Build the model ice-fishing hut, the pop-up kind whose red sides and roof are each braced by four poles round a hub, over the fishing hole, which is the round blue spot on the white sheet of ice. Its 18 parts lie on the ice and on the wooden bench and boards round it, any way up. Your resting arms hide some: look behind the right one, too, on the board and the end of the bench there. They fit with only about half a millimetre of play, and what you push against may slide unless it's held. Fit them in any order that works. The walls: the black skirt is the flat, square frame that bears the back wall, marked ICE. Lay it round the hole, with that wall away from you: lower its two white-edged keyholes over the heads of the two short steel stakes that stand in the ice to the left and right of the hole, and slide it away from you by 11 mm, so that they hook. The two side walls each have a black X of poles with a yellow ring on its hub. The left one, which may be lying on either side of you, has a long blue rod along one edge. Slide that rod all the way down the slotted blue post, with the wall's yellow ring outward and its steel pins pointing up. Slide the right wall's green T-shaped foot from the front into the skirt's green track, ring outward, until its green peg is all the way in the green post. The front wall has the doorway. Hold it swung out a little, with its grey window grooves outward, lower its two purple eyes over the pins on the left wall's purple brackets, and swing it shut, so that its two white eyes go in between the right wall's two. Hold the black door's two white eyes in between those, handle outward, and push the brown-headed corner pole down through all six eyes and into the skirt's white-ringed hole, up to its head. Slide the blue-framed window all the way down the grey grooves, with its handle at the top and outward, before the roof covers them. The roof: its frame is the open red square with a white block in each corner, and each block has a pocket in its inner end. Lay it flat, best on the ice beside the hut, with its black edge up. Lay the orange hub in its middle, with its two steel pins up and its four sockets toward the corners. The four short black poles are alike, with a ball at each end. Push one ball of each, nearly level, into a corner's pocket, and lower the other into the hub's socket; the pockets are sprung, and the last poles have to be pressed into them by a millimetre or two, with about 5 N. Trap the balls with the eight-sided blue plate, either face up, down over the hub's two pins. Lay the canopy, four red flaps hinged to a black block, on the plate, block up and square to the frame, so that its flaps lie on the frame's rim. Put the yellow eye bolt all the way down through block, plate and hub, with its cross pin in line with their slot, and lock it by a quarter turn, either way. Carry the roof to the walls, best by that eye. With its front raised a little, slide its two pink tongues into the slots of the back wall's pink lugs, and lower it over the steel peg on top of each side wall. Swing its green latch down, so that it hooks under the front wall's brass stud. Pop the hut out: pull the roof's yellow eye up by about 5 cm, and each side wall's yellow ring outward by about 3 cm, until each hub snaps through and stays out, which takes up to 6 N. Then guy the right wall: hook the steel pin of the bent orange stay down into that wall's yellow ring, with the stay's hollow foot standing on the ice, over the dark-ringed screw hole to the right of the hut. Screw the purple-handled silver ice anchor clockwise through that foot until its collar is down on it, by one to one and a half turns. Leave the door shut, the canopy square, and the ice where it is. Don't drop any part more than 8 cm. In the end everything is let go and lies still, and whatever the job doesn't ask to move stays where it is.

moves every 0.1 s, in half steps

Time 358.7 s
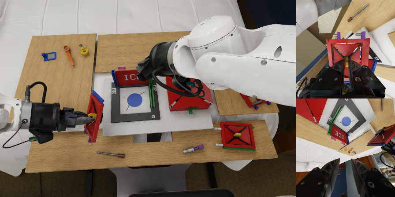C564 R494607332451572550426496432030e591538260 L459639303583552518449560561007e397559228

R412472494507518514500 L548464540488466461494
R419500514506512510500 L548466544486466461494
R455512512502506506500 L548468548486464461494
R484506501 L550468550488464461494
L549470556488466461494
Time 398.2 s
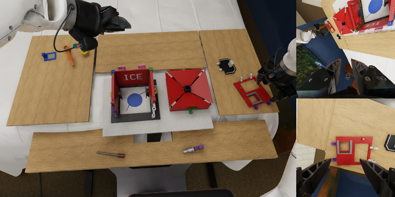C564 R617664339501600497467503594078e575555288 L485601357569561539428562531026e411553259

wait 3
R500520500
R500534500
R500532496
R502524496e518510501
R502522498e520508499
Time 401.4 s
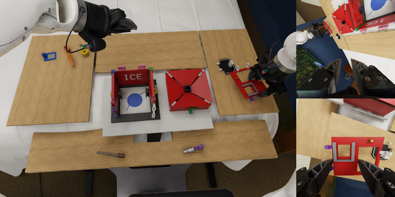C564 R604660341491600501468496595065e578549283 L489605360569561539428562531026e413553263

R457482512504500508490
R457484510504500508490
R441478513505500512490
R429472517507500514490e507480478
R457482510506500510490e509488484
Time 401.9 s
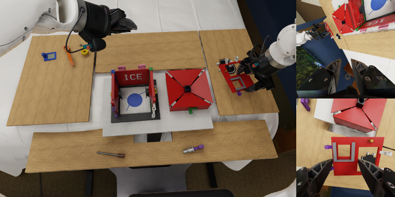C564 R591655344482598506469489595065e577546279 L489605360569561539428562531026e413553263

R453482510505500512490 Le508490498
R441478511505502512490 Le508490498
R429472517505500514490
R455482510504500508490e506492490
R457484510504500508490e509492488
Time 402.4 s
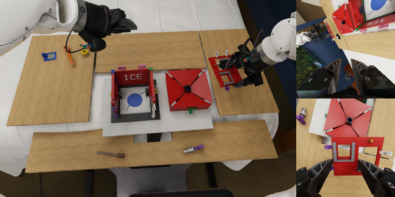C564 R579651347473596510472482594065e577543277 L489605360569561539428562531026e414552263

R441478511505500514490
R427472517507500516490
R455482510506500508490
R456482508504500508490
R443478511505502512490
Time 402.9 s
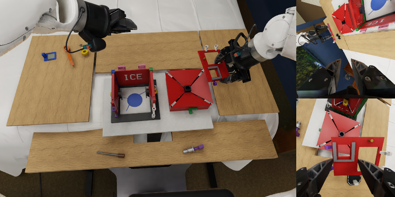C564 R567646349464592513474476594065e577542275 L489605360569561539428562531026e414552263

R429474515507500514490
R456484508504500508490e510498492
R455482510504500510490e512500493
R441476511505500514490
R427472515507500516490
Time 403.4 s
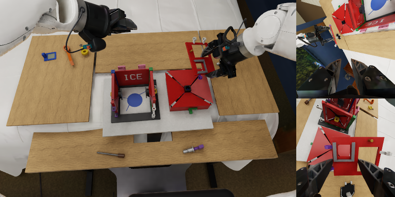C564 R553641352454587518478469593065e578541273 L489605360569561539428562531026e414552263

R456484508504500508490
R458484508504500508490 Le508492498
R441478513505502512490 Le508490498
R427472515507500514490e508502498
R456484508504500508490e510502498
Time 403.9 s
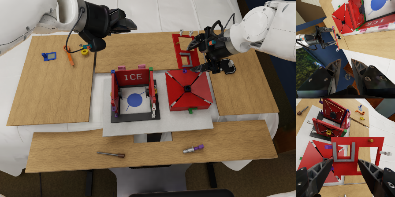C564 R538635355446581523482463591065e578540273 L489605360569561539428562531026e415551263

R456482508504500510490
R441478511505502514490
R427474513507500516490
R456486506504500508490
R458486506502500508490
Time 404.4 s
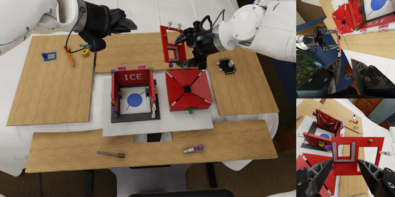C564 R526631358438574526487457590065e577541274 L489605360569561539428562531026e415551263

R441480511503500512490e504508508
R433476513507500514490e504508510
R456484508506500510490
R466488504502500508490
R466488506502500508490
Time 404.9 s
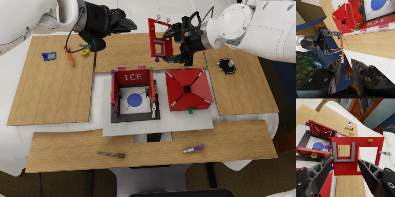C564 R515627360432568529491453588065e577542275 L489605360569561539428562531026e415551263

R466488508504500506490
R472490507502500506490
R476492505
R482492505502500504490
R484494503
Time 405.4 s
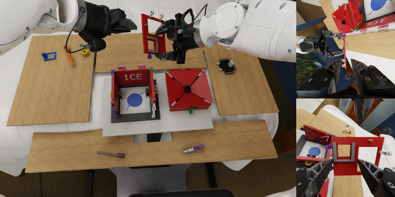C564 R508624362429564530494451587065e576542276 L489605360569561539428562531026e415551263

R486494501502500502490 Le508492498
R484494501502500504490 Le508490498
R486494503e506504504
R486496501
R492498502
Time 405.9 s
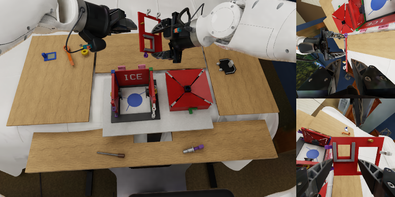C564 R505623362428562531494450587065e576543277 L489605360569561539428562531026e416550263

hold
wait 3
L512512507
L523522513
L520520509
L516512509
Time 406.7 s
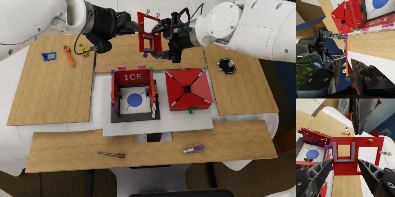C564 R505623362428562531494450587065e576543277 L493608362569561539427562531026e418550265

L516510509
L516512509
L512510509
L508506504
L508504504
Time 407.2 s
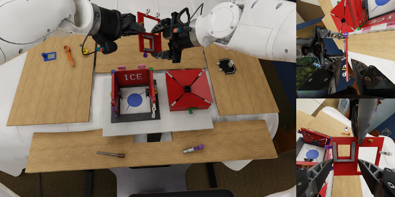C564 R505623362428562531494450587065e576543277 L496611363569561539427562531026e420550268

L508506506
L508508506
L508506506
L508502504
L504500502500500498474
